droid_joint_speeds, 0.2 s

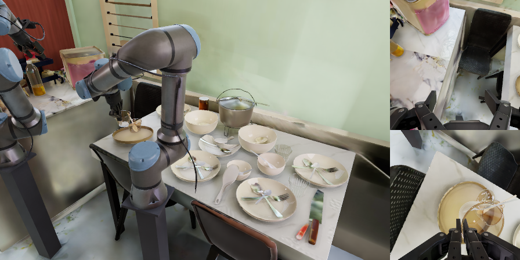R joints -21 -83 -126 -56 79 -33, 321 -57 160, 22 5 -97, 95 19 23, 6. L joints -45 -55 -111 -85 72 39, 376 449 418, 47 -1 -88, 2 -100 2, 88. Camera -670 -816 769, 82 28 -50, 33 -94 0

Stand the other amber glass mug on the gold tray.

[0.06, -0.01, 0.01, 0.00, -0.01, -0.02, 1.00, 0.00, 0.00, 0.00, 0.00, 0.00, 0.00, 0.00]
